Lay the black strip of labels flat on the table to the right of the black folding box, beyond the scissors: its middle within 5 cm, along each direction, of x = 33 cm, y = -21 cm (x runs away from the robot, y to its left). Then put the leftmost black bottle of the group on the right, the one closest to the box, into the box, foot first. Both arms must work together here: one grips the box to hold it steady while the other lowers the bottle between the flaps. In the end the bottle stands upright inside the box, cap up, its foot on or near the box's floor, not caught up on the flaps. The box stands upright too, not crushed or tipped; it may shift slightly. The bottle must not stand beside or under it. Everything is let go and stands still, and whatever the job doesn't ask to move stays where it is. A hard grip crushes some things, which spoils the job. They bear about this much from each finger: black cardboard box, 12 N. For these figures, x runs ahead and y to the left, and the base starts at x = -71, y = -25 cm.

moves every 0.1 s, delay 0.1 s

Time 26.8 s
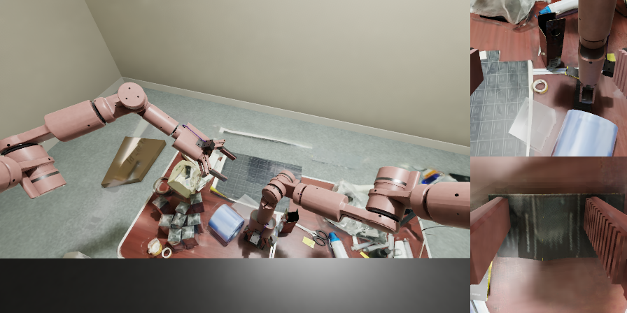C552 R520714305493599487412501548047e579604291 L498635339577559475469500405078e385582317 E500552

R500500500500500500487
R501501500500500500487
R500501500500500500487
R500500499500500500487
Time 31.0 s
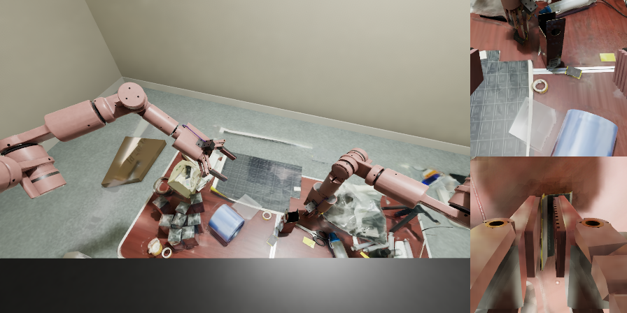C552 R577709333499600500445500584008e626605295 L498635339577559475469500405078e385582317 E500552

R500500500
hold
hold
R500501500500500499521 L501503499
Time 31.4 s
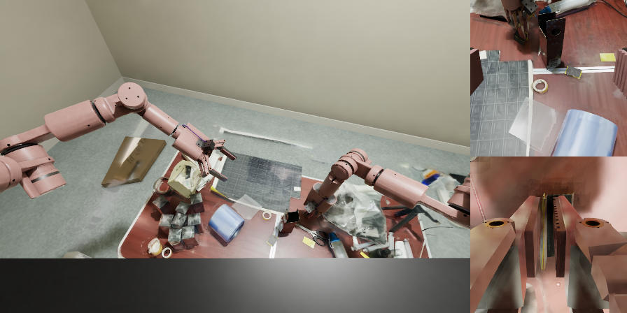C552 R577709333499600500445500584008e626605295 L498635339577559475469500405078e385583317 E500552

R500500500500500500521 L501505498500498500500
R500500499500500500526 L501511496500496500495
R501501500500500499515 L500517494500495501495
R499496500500500500508 L500523492499492502500
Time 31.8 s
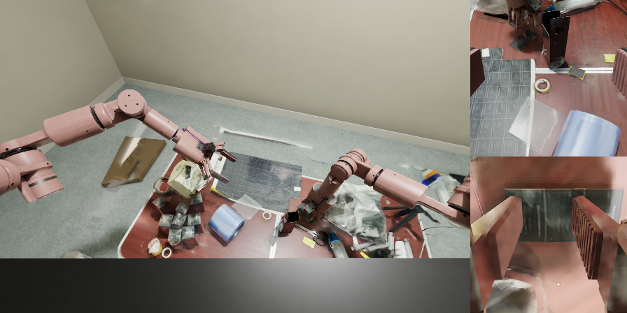C552 R577709333500600500445500583039e626605295 L499638338578559480475500403074e382586314 E500552

R500491500 L501528489499490502500
R500481499 L502534485500489502500
R501472498500501501500 L502538484500488502500
R507465487499508504500 L501541483500487503500e497543462
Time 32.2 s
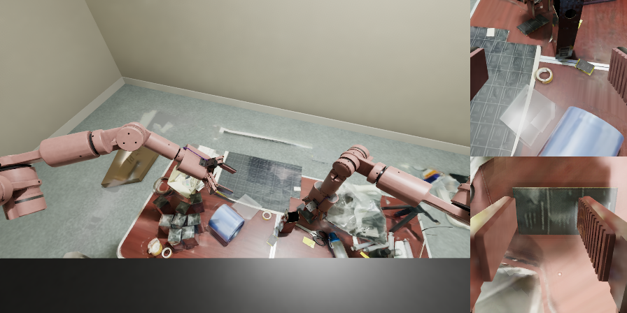C552 R577703332500600499445500584039e629604295 L500650335579561492491499400073e378593308 E500552

R513461476498514506500 L501541482500486503500e504551450
R514460471498514506500 L503540483500486502495
R519462470498515506500 L503539484500487502495
R519474468498517507500 L502535484499488502495
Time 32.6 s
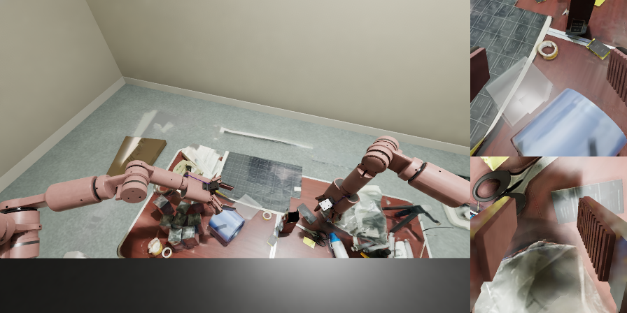C552 R582683320488599497466498594039e647597289 L500670328575565511514500401069e380611287 E500552

R519486466498518507500 L502530486499489502500e519527448
R519495467497516506505 L502524489499492501500e518520456
R518501469497514506505 L502519491499494500500
R513502477498510504500 L500513494500495501500
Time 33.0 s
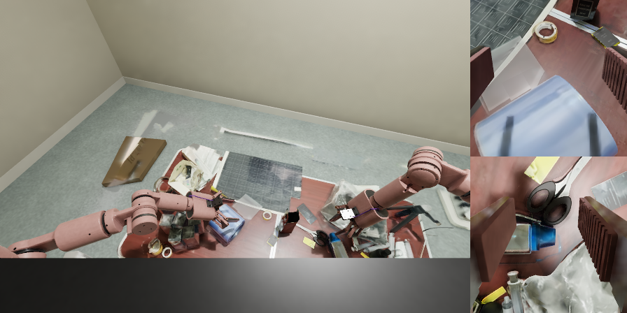C552 R588679308477597498489499599042e662590280 L501679323572566519526500403067e386620271 E500552

R510502485499506501500e511493485 L500508496499497501500
R505501494e505499491 L500504498
R502501497
hold
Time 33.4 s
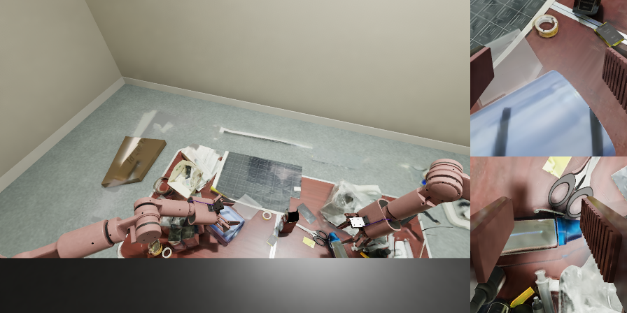C552 R591679303474597499497500600043e668586273 L501682322571567522529500404067e389622266 E500552

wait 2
B501496495
B500492489
B499488484
B498485482
B498484480
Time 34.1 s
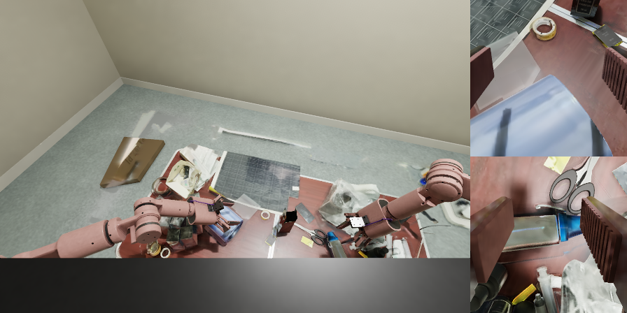C552 R591679303474597499497500600043e668586273 L501682322571567522529499404067e389622266 E500552

B497484479
B498484479
B498484479
B498484479
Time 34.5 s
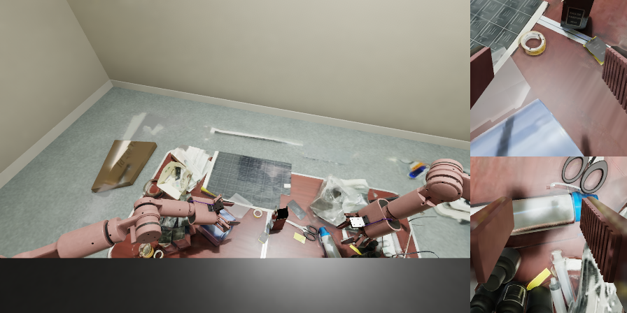C552 R591679303474597499497500600043e668586273 L501682322571567522529499404067e389622266 E500552

B498484479
B497484479
B498484479
B498484480
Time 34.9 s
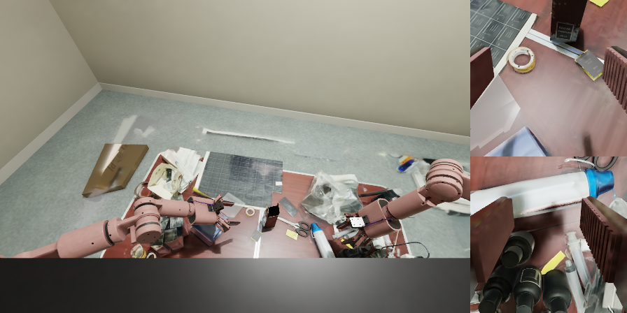C552 R591679303474597499497500600043e668586273 L501682322571567522529499404067e389622266 E500552

B498485480
B498485479
B499489485
B499492491
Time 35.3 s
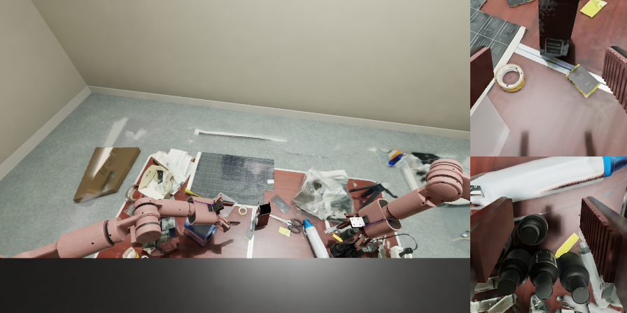C552 R591679303474597499497500600043e668586274 L501682322571567522529499404067e388622266 E500552

hold
hold
hold
hold
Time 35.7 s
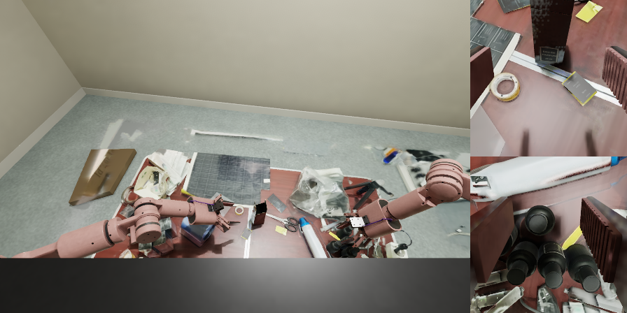C552 R591679303474597499497500600043e668586273 L501682322571567522529499404067e389622266 E500552

hold
R501505499 L504504501
R502510499 L508508502
R505521496499499500496 L518516505
R508531493 L527522507501500500500
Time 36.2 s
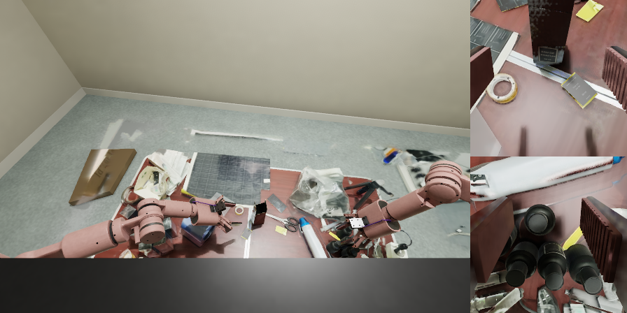C552 R592684303474597499497501600043e668588271 L505686323571567521530499405067e394622267 E500552

R506530494500500501495 L530524508501500500494
R504527497 L530525508501500500494
R502520498499501500495 L526521507501500500495
R499512498 L520517506
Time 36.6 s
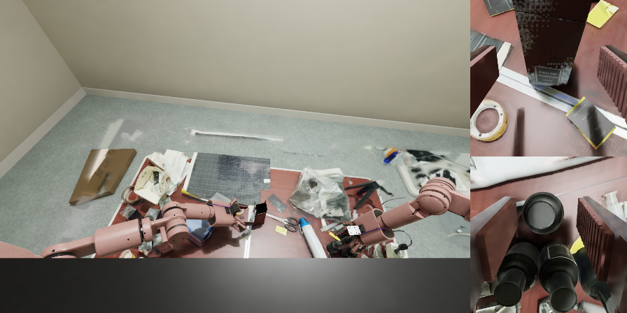C552 R594695301473596498497501600037e666591267 L517697327571567523530500405062e406620270 E500552

R499506500 L514512505500500500493
L510507503500500500493
L505504501
hold
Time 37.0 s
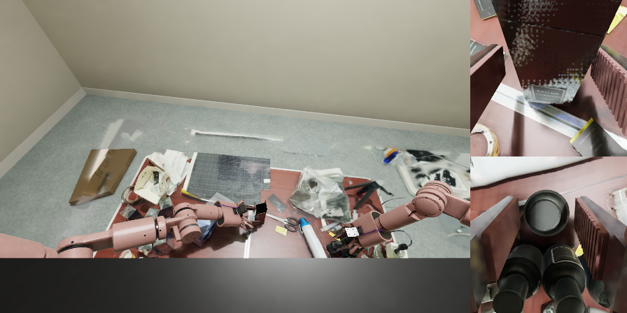C552 R594696301474596498497501600036e665593267 L521700328571567523530501405055e413618273 E500552

hold
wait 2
R500500500500500500495 L500500500500501500495
R500500500500500500495 L500500501500500500495
R500500500500500500494 L500500501500500500494
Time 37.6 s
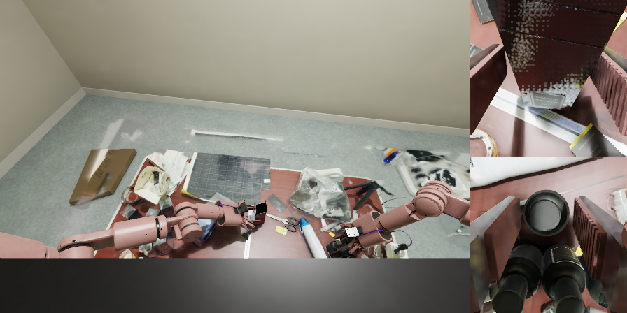C552 R594696301474596498497501600033e665593267 L522700328571567523530501405052e413618274 E500552

R500501500500500500494 L500501499500500500494
R500501500500500500494 L499501500500500500494
R500500500500500500494 L500500500499500499494
R500500500500500500494 L500500501500500500495
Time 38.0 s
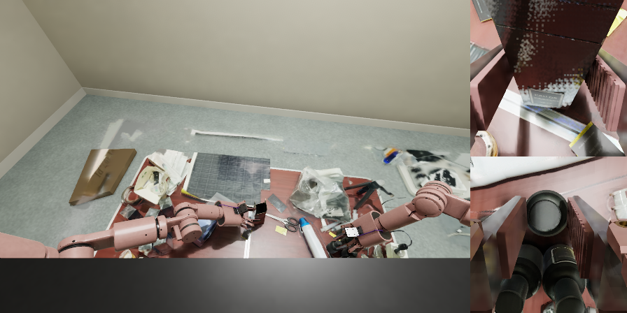C552 R594697301474596498497501600025e665593267 L522700328571566522530500405043e413618274 E500552

R500500500500500500494
R500500500500500500494
R500501500500500500494
R500501500500500500494
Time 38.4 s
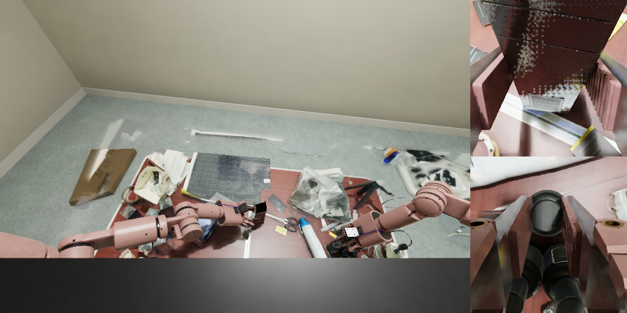C552 R594697301474596498497501600019e665593267 L522699329571566523530500405042e414618274 E500552

R500500500500500500495
R500495500500500500482
R500490500500500500482
R500480500500500500483
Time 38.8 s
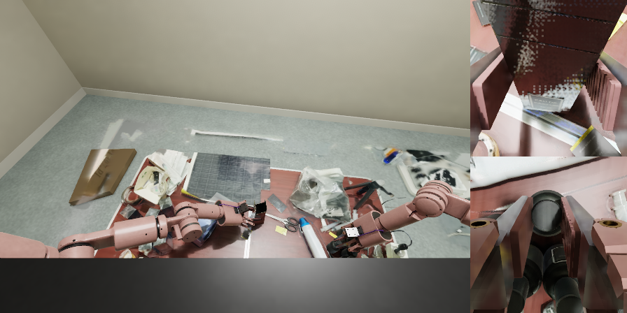C552 R594695301474596498497501600018e666591268 L522699328571566523530500405042e414618274 E500552

R500472500
R500460501
R501450501
R493448505
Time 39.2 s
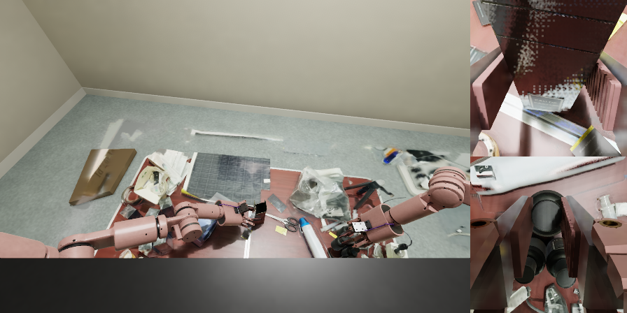C552 R593680301473596498498502600018e669585272 L522699328571566523530500405042e414618274 E500552

R485447510502498499490
R468461519505495500490
R455475524507492500490
R444484528508492501490
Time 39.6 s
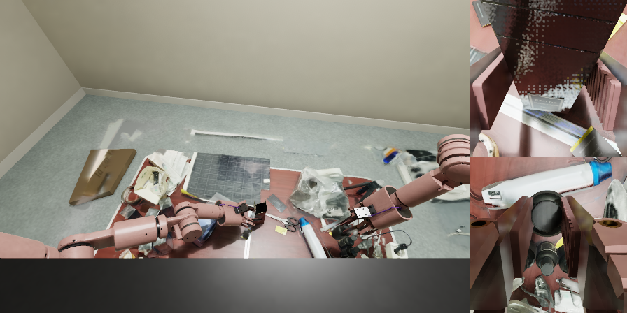C552 R584661305475597500492498600018e665583283 L522699329571566523530500405042e414618274 E500552

R441491528508493502490
R442492526507493501490
R443493525506492501490
R444493525506492501490
